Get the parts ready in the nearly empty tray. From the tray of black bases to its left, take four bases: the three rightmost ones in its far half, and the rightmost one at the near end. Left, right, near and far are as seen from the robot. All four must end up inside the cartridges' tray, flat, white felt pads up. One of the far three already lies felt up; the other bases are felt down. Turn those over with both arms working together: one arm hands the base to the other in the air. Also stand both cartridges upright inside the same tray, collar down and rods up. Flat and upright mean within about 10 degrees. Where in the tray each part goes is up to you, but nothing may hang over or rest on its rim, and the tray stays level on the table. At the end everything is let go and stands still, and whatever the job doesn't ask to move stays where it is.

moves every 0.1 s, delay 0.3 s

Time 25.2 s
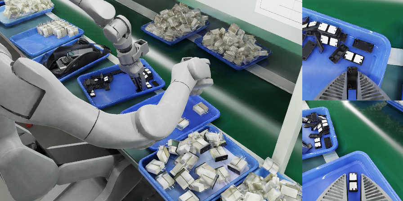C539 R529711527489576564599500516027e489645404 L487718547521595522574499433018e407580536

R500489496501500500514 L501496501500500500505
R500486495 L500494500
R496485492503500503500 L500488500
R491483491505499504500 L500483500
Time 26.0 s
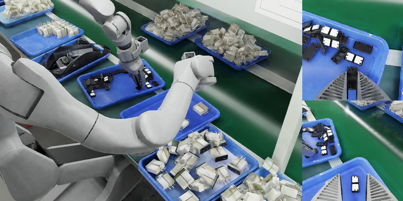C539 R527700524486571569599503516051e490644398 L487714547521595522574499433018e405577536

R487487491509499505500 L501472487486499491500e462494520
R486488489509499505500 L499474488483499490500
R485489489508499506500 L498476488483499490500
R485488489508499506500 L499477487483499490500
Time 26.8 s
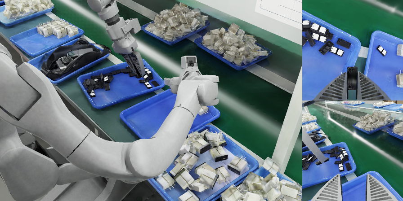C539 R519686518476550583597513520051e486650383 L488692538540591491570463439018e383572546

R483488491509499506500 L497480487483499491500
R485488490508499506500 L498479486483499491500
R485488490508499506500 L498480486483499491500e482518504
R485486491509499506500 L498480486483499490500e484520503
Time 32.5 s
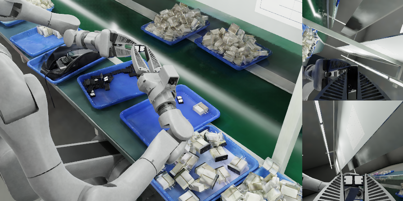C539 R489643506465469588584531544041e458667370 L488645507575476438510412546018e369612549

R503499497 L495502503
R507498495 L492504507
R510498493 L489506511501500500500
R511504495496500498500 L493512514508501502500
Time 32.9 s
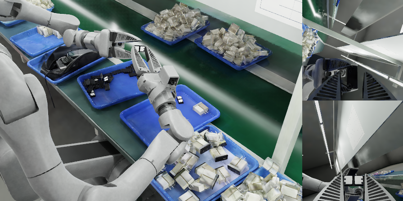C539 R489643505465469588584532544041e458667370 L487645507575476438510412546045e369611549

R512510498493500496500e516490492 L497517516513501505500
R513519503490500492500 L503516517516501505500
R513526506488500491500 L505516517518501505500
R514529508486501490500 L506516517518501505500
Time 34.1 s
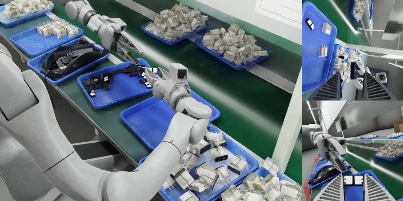C539 R500670509463518591591524532041e475656368 L488666524572530437529405489045e369595551

R515524509487501490500 L508517516519502505500
R515523509487501490500 L508517515519502505500
R515524509487500490500 L508516515518501505500
R515522511487500490500 L507516515518501505500
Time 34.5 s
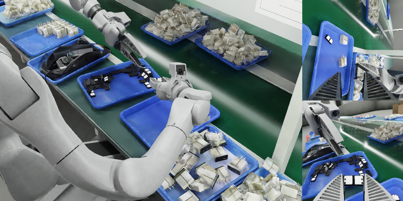C539 R505683512467541585594517529041e481652373 L490674531567551447537414464045e370589551

R516522511487501489500 L507516516518502506500
R515523511488501489500e507496530 L508516515518502506500
R514525511488500490500e504497532 L509516515519502505500e508500499
R505514508493500496500 L506508508511501502500e503503500
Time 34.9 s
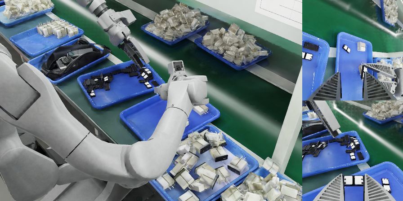C539 R509696515474561574596509526041e486649381 L492682538561569461543430443045e371585550

R504510507497500497500 L503514505510501503500
R507520504496500496500 L503520513515501506500
R504521504497500497500 L507518513518501506500
R503513505 L509516514518502505500
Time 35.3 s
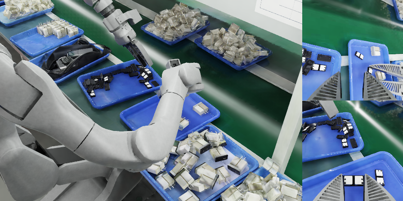C539 R513706518481574565597503525041e488648390 L494687543556580477546447428045e375584550

R502511502 L509516513518502505500
R501511500 L508517514518502505500
R500508500 L508518511517502505500e522511494
R500505500 L508518509514501505500e521513494
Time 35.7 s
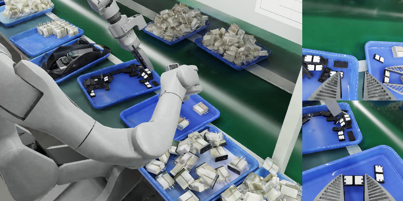C539 R514713519484576563597500525041e487649393 L496695550548588497548471417045e381584548

R501504500 L505519503510501504500
R501503500 L504516501506501502500
R500502501 L502514499
R500502501 L501513500
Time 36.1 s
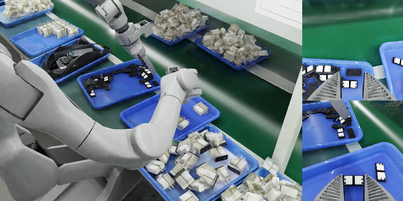C539 R514716519484576563597500525041e486650393 L498701555541589517548494413045e389587546

L501511500
L501509500
L501507500
R501501500 L501507500501500500500
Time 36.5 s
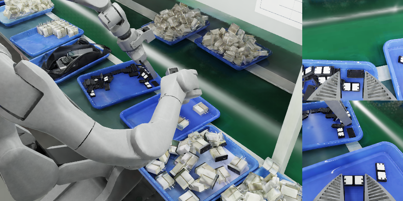C539 R514716519484576563597501525041e486650393 L499706556541589520548498412045e393589545

R501501500 L501507500
R500501500 L501507499
L501505500
L500503500
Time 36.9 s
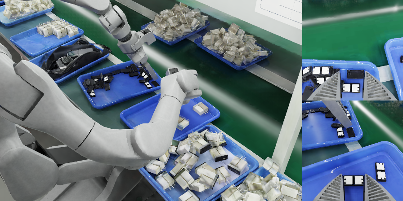C539 R514716519484576563597500525041e486650393 L500708556541589521548499412045e393591545

L500502500
L500502500e503497498
L500502499e503497498
L504497499
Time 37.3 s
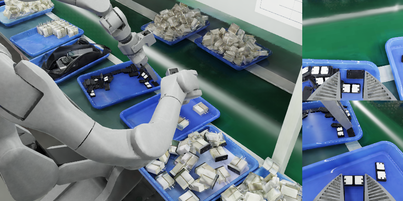C539 R514717519484576563597500525041e486650393 L500710556540589521548499412045e394591544

L502499499
hold
hold
hold
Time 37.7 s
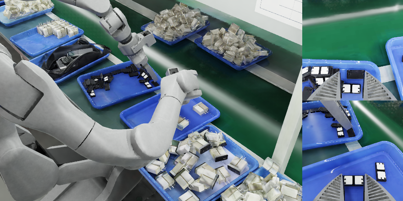C539 R514717519484576563597500525041e486650393 L500710556541589521548499412045e395591544

hold
hold
R500500500500500500514 L501503500501500500500
R500499499500500500512 L501505500501501499500
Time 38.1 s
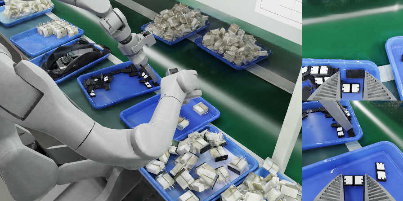C539 R514717519484576563597500525041e486650393 L500710556540589521548499412045e395591544

R500498499500500500507 L501507500
R501498499 L500509499
R502497498 L501509500
R501495498 L501509499501500500500
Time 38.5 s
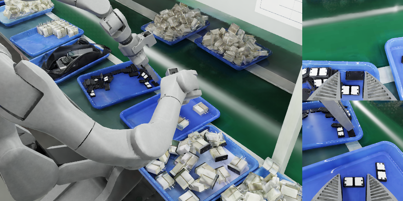C539 R514717519484576563597500525050e486650393 L501711556542588521547499412045e395591544

R501493498 L501509499
R502492498 L501510499
R502491497 L501509500
R501491498 L500508499
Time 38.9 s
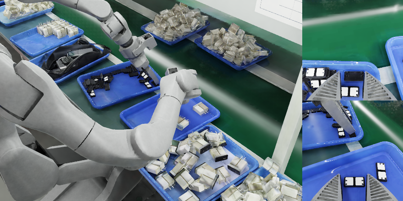C539 R514716518484576562597500525050e486650393 L501713555542588522547499412045e396593543

R501493499 L499505499
R501493499 L499505500
R502493499 L500505500
R502493499 L499505500
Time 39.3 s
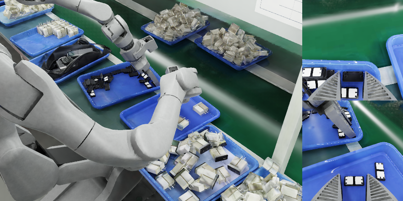C539 R514714518484577562597500525050e487650392 L502716555542588522547499412046e397594543

R501493500 L499504500
R501493500 L499503500
R501494499 L499503500
R501495499 L499503500
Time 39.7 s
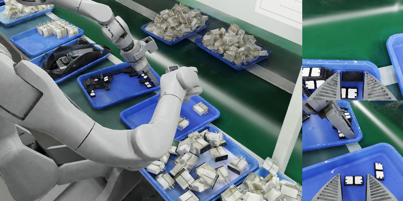C539 R514713517484577562597500525050e487649392 L502717555542588522547499412046e398595543

R500496500 L499503501
R500496500
R500496500
R501497500
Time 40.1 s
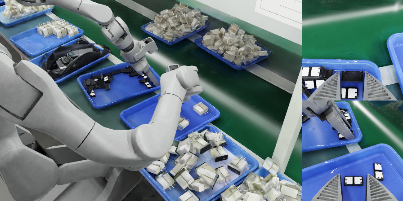C539 R515712517484577562597500525050e487649391 L502717555542588522547499412046e398595542

hold
hold
hold
L500499500500500500495
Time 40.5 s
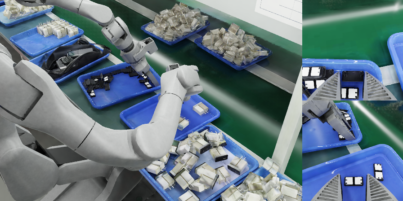C539 R514712517484576563597500525050e487649391 L502718555542588522547500412046e398595542

L500499500500500500495
L500499500500500500490
L500499500500500500490
L500500500500500500490
L500500500500500500495
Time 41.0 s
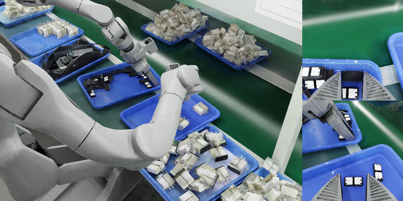C539 R515711517484576563597500525050e487649391 L502718555542588522547500412041e398595542

R500498499500500500495 L499499500500500500495
R500495499500500500495 L499498500500500500495
R500490497500500501490 L498496501500500500505
R500486496500500501490 L498494502
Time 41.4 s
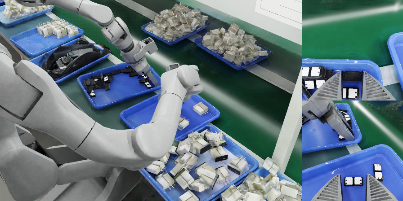C539 R515711517484576563597500525050e488649391 L502718555542588522547500412040e398595542

R499483495503500501490 L497488502
R496481494506500503495 L497483501
R493487491506501504500 L499472499498500499500
R492491491506501504500 L499465497497500498500
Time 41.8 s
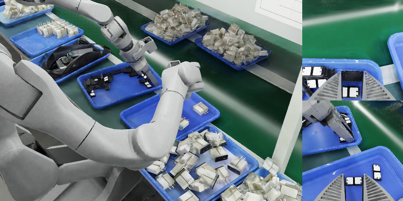C539 R515706516483575563597501524034e488648390 L501716556542588522547500412041e396594543

R493495493505500503500 L500468499497499498500
R493494492506500503500 L498474492491499497500
R491488492508500504500 L496475484484499495500
R490489490509501505500 L495477483482498494500e471500510
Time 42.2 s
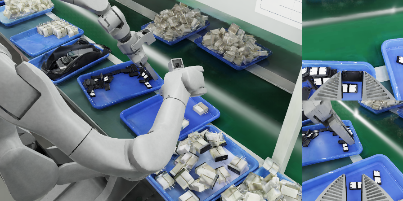C539 R513699514480568570597504524031e487649383 L500706555543588519547496412041e392589545

R490490490509501505500 L494479484482498494500e472504508
R489491490508501505500 L490487481481498495500
R489490490508501506500 L491486481481498495500
R489489490509500506500 L493483483482498495500
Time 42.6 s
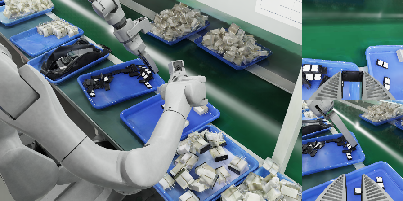C539 R511691511477557579597507524031e484651375 L500695548550587501547474416041e383586548

R489489490509500505500 L493483483482498495500
R489489491508501505500e481511487 L493483482481497494500
R488489491508501506500e481511489 L493483482481497494500
R486489492509500506500 L493484482481498495500
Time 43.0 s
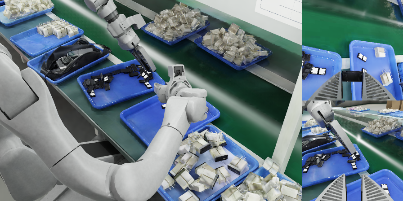C539 R508684508474544586597511524031e479653368 L498689540556580480546449427041e375588550

R487488491509500506500 L493483482481498495500
R489487491509500506500 L493483482481498494500e487515501
R489488492509501506500 L493483482482498494500e488517500
R490487492509501506500 L491488480481498496500
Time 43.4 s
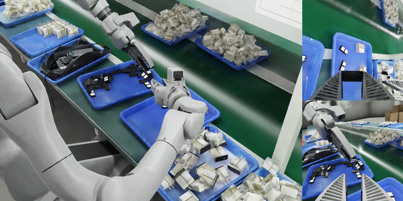C539 R504677505472531591596514524031e472656363 L496681531564567461542428446041e369590551

R488487492509501506500 L492486480481498495500
R489486492509501505500 L494483482481498494500
R489486492509500505500 L494484482481499495500
R490485492510500506500 L494483481481499495500
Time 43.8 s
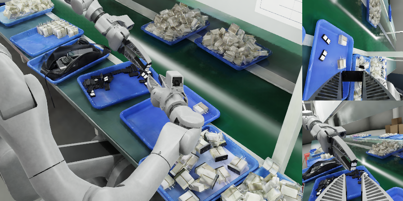C539 R501670501472517594595518525031e466659359 L494673523570548447536412468041e365595551

R491485492510501506500 L494482480481498494500
R491485491509501506500 L494483480481498494500
R491485491509501506500 L493484480481499495500
R491484492509501505500 L493483480481499495500
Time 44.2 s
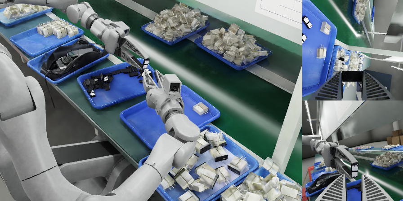C539 R498663498471502596594521528031e459661358 L492665516575526439529404494040e363601551

R491484492510501505500 L494482480481498494500e494523496
R491485493509501505500e479509504 L494482479481498494500e494524495
R493487493508501505500 L492487477480499495500
R494491495505501504500 L495491484486500497500
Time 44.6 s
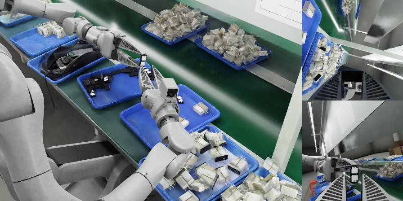C539 R494656495473487595592524530031e453664357 L490657508577503437520404520040e362607550

R497496497503501502500 L498494491493500499500
R498498499 L499495495496500499500
R499498499502500501500 L499495496496499499500
R499498498 L499496497496499499500
